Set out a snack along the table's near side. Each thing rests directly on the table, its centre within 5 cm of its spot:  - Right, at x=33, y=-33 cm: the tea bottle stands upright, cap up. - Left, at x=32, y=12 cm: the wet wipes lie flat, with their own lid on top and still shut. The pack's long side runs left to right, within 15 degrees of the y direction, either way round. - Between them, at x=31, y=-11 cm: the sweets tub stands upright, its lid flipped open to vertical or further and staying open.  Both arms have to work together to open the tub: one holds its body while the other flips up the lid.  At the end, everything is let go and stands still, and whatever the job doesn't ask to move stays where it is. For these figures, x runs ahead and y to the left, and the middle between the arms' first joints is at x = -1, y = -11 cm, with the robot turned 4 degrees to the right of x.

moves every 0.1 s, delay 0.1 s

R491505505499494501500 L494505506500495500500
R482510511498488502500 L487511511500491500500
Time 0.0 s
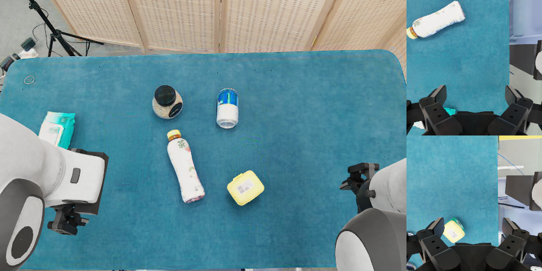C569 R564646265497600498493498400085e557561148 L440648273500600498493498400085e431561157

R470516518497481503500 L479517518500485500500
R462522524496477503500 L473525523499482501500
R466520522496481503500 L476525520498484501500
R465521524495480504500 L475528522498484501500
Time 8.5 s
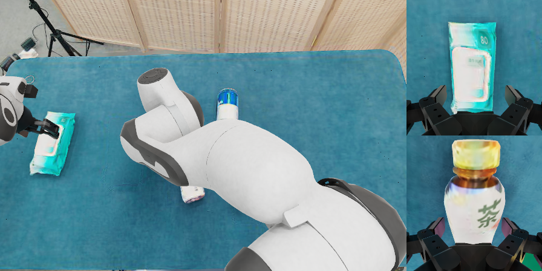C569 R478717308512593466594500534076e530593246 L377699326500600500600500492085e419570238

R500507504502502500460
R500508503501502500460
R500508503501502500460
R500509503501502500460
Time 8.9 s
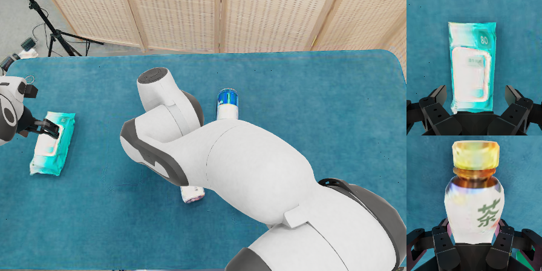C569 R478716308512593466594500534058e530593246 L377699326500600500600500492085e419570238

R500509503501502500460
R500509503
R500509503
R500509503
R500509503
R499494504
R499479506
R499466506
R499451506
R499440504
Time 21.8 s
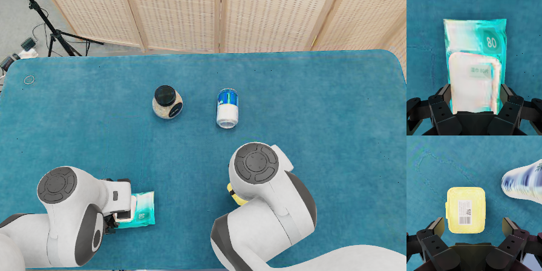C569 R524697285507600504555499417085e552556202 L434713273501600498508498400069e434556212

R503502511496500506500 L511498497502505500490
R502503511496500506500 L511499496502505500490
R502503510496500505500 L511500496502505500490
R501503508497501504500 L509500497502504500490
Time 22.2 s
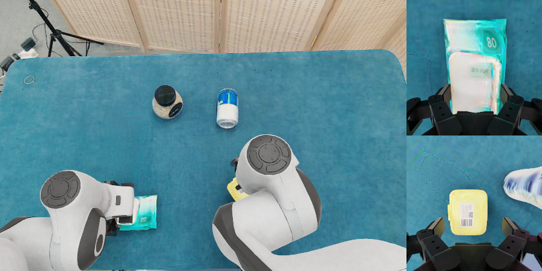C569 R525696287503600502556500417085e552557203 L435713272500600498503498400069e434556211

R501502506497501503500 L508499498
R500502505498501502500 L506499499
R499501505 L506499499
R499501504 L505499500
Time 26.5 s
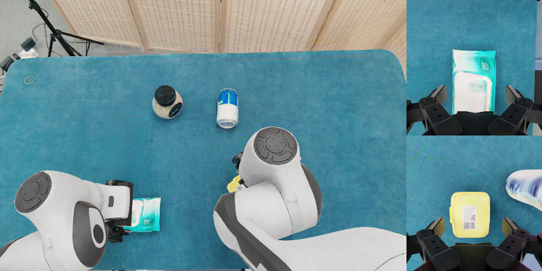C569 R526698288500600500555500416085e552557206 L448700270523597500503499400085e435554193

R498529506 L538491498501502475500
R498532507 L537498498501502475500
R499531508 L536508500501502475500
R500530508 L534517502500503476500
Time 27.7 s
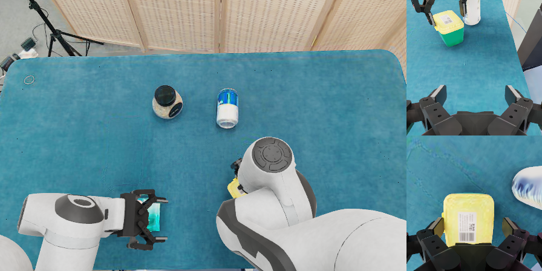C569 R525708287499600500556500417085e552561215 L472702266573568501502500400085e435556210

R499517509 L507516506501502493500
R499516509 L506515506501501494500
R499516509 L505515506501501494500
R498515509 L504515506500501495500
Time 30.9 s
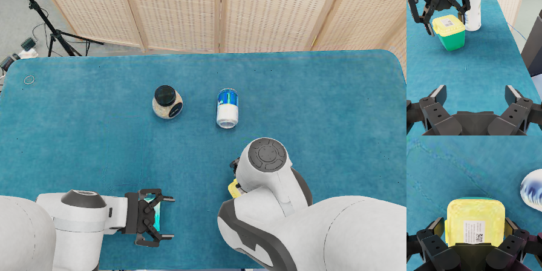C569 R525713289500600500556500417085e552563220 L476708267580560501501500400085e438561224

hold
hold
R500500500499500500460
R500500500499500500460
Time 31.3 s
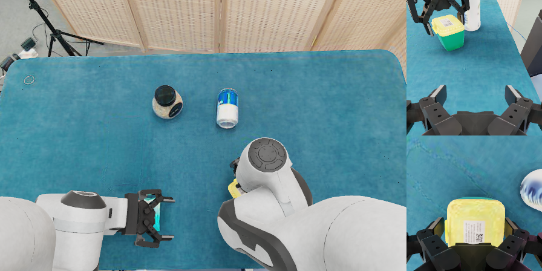C569 R525713289500600500556500417084e552563220 L476708267580560500501500400085e437561224

R500500500499500500460
R499500501500500501460
R499500502500500501460
R499500502500500501460
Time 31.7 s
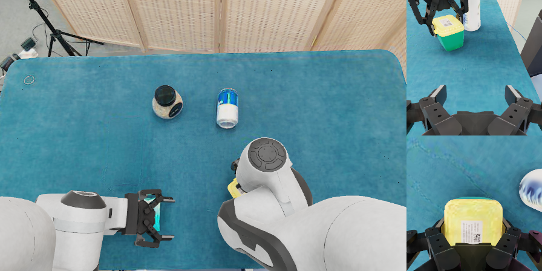C569 R525713289501600500556499417070e552563220 L476708267580560500501500400085e437561224

hold
hold
R499500502
R498500501
R494486498500505501490
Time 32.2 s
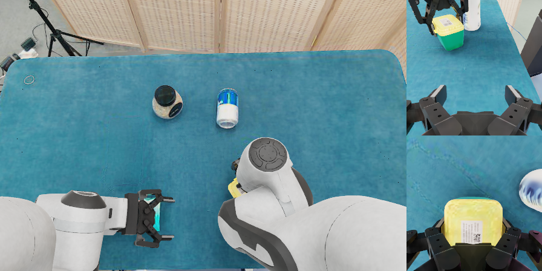C569 R526713289500600500555500417070e552563220 L476708267580560501501500400085e438561224

R490473495500509500490
R482466487500514500490
R474463480501517499490
R474469477501517499490
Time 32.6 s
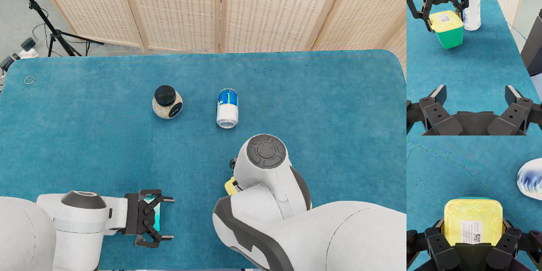C569 R522708289499600499548500412070e551561216 L476708267580560501501500400085e438561224

R469480470501517499490
R468490466500517499490
R468496465500517499490
R466502465500517499490
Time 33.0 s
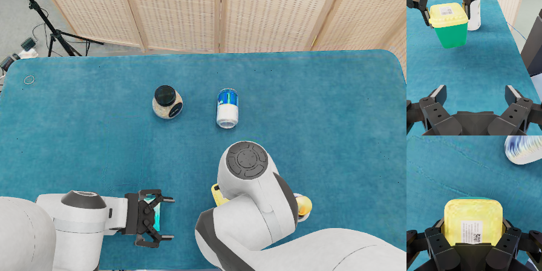C569 R512702282499600500533500406070e549558208 L476708267580560501501500400085e438561224

R465504465500518499490
R466505468501517499490
R471515473501517500490
R475526477502517500490
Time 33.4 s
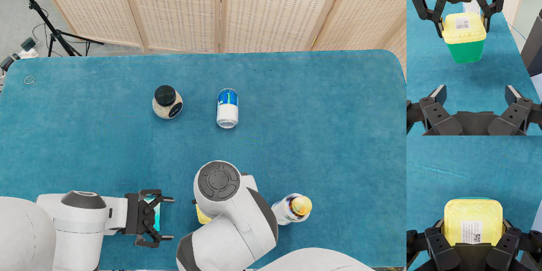C569 R501703273500600498517498401070e546558206 L476708267580560501501500400085e438561224

R485525485502513500490
R491528491501508499490
R496527496501505500490
R498523501501503500490 L510505501
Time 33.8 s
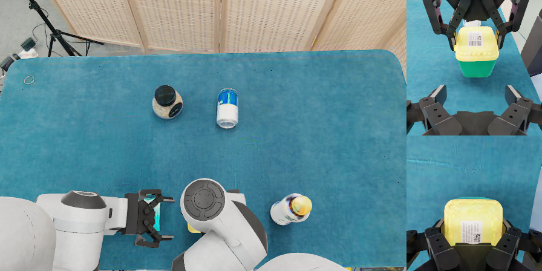C569 R497708267500600499505499400070e544559208 L476708267580560501501500400085e438561224

R499520502 L520509501
R499515502 L527515500
R497510502 L528520498
R496507502 L523524498
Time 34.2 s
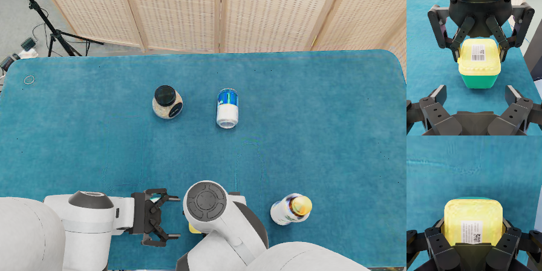C569 R497712267499600499503499400070e543561212 L481708268580560502503500400085e439561224

R496506502 L516525499
R496506503 L511525500
R497506503 L508524501
R497506502 L507522501
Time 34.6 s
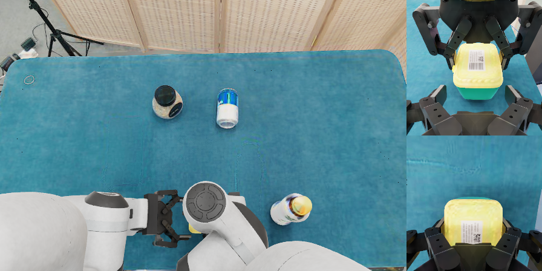C569 R497712267499600499503499400070e543561213 L487711267580560502503499400085e443563227

R498505501 L507520500
R498504501 L508519500
L508519500
L507518500
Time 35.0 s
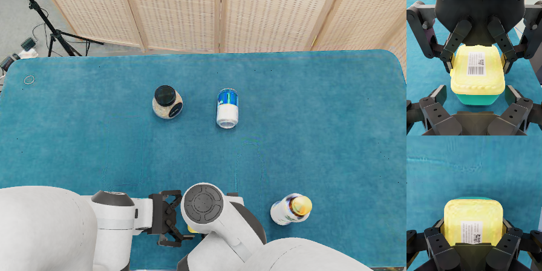C569 R496713268500600500503500400070e542562214 L489713268580560502503499400085e445564230

L504516499
L502515499
L500513500
L500513500
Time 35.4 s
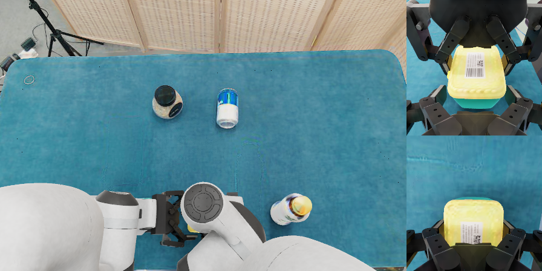C569 R496714268500600500503500400069e542562215 L491715267580560501502499400085e446565231

L500512500
L500512500
L500511500
L500509500
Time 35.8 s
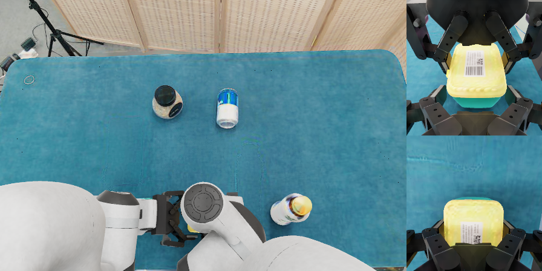C569 R496714268499600500503500400069e542562215 L491716267580560501501500400085e446566232

L500505501
hold
L499498501
L499496501
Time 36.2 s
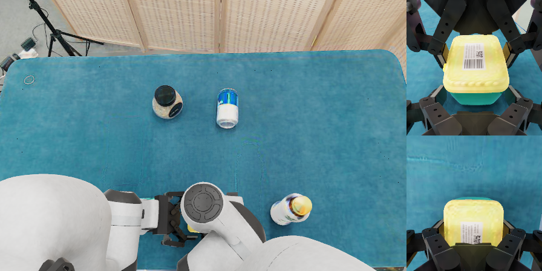C569 R496714268499600500503500400069e542562215 L491719267579561500500499400085e447568235

L499495500
L499495500
L500495500
L500495499
L501495499
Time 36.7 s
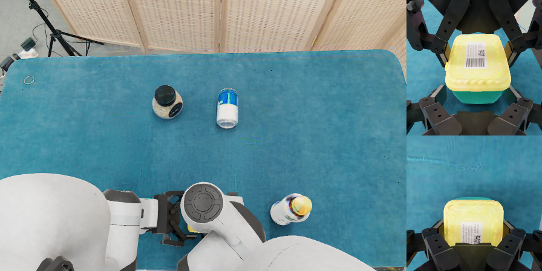C569 R496714268499600500503500400069e542562215 L490719268580561500501499400085e447568235

L501495499
L501496499
L500496499
L500496499
L500497499
L499497498
L499498497
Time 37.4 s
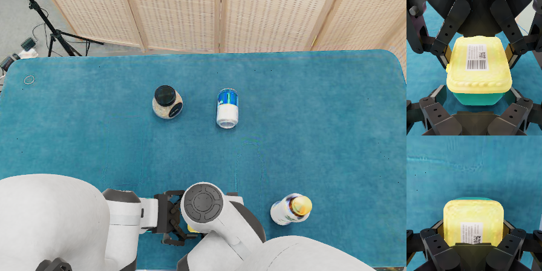C569 R496714268499600500503500400069e542562215 L491718268580560501501500400085e447568235

L499499497
L499500498
hold
hold
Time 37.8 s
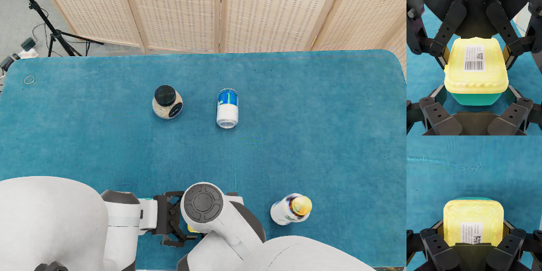C569 R496714268499600500503500400069e542562214 L491718267580560501501500400085e446567234

hold
R501499499500500500516 L500501501500500500460
R501499499500500500516 L500501501500500500460
R501500499500500499516 L500501501500500500460
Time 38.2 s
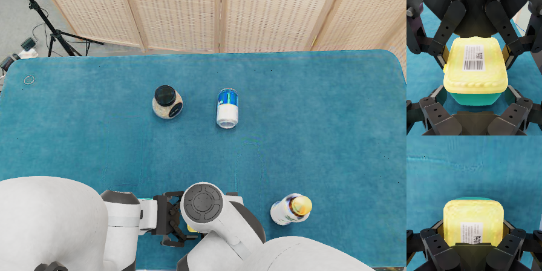C569 R496714268499600500503500400071e542562214 L491718267580560501501500400077e446567234

R502500499500500499511 L500501501500500500460
R502501498 L500501500500500500460
R502501498 L500501500500500500460
R502501498 L500501500500500500460
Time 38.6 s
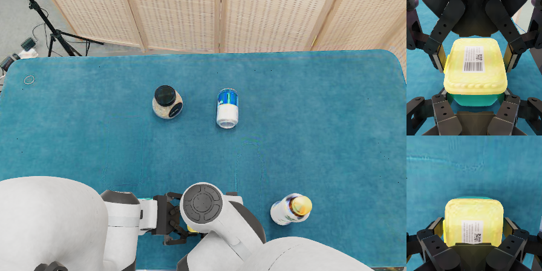C569 R496713268499600501503501400085e542562214 L491718267580560501501500400062e446567234

R502501498
R502501499
hold
hold
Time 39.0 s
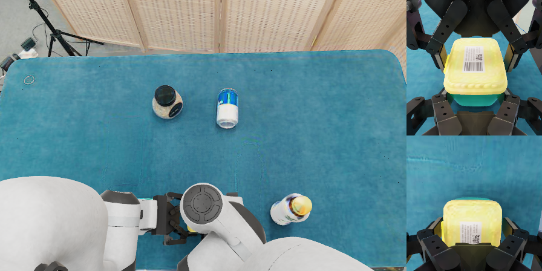C569 R496713268500600500503500400085e542562214 L491718267580560501501500400062e446567234

R500499504
R500497508
R500495513
R499493519
R499484521
R499477522
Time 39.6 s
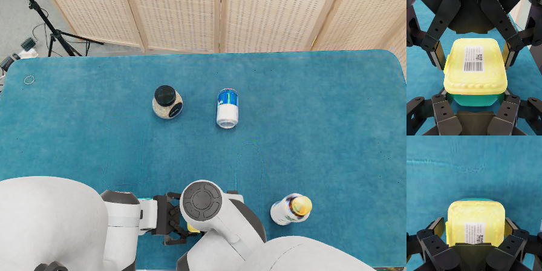C569 R497712269501600500502500400085e543561213 L491718267580560501501500400062e446567234

R499469524
R498463528 L500502497
R498462534500499503500 L500502495
R498464539501499504500 L500503493
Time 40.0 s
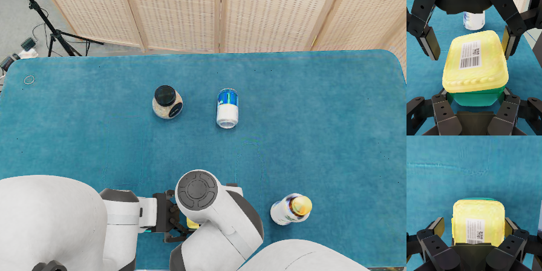C569 R497706272503600499502499400085e544560210 L490717269580560502502501400062e446567234

R498474536501499504500 L500503492
R498482537501499504500 L501503491
R498489536500499504500 L501503490
R498494533499498504500 L502503490
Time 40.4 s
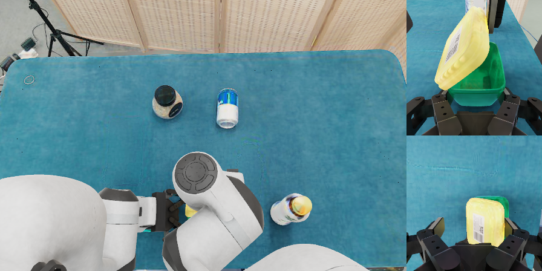C569 R497697279503600501501501400085e546558206 L490717270580560503503501400062e446567234

R497498528498498504500 L502502493
R496503524498498503500 L502501497
R494506521497498503500
R494508520497498503500 L500500502
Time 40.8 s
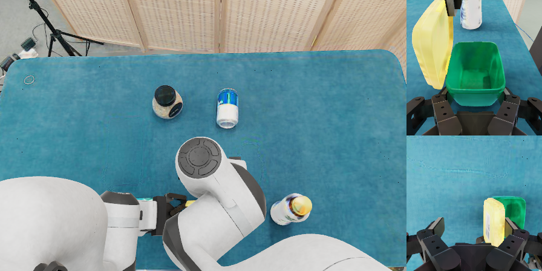C569 R498694285503600502501502400085e546558207 L491718267580560501502500400062e446567234

R493509521497498503500 L500500502
R494509521498498503500 L500500502
R494509521498498503500 L500500503
R494508518498497503500 L500500503
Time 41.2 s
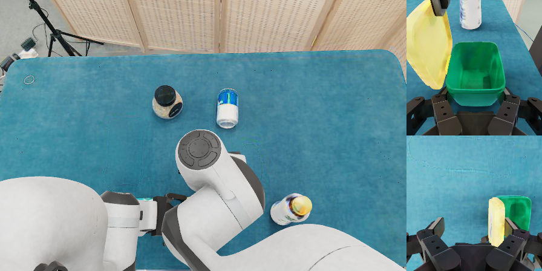C569 R498694288502600502501502400085e546559209 L491718267580560501501500400062e446567234

R494508516498497503500 L500500503
R494508513498497503500 L500501503
R494508512498498503500 L500501502
R495508511498498503500
